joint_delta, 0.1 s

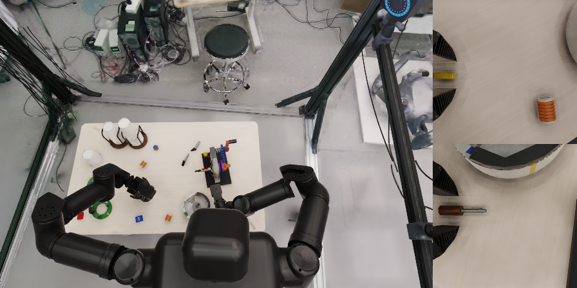R joints 109 -153 -60 -123 -139 -4 -69, 190 -24 -1, 1 1 -100, 26 -97 -1, 37. L joints 91 104 52 -103 -1 -7 -49, 296 336 6, -13 -23 -96, -87 49 0, 33. Camera 48 -5 1288, 38 0 -93, 0 -100 -1

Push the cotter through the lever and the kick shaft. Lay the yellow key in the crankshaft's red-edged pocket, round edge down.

R497495509503501498507463 L503501499502502503504467
